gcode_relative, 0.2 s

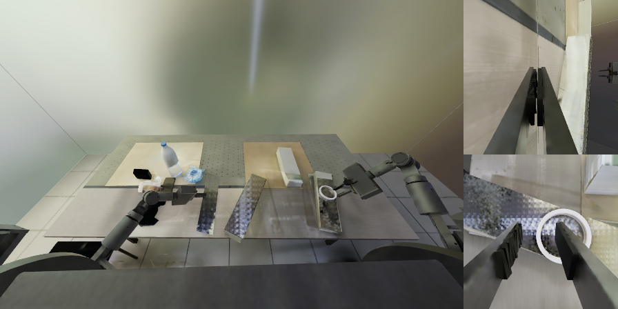R 494 -587 132, 0 50 -87, 100 0 0, 34. L 543 170 57, 31 -80 -52, -4 -56 83, 1. Base. Camera 60 -2 871, 71 -1 -70, -2 -100 -1

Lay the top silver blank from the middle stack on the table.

T1 G91 G1 X0.0 Y0.0 Z0.0 A0.0 B0.0 C0.0 S33.5
T2 G91 G1 X-0.4 Y-1.3 Z-1.1 A0.1 B-0.4 C0.0 S0.0
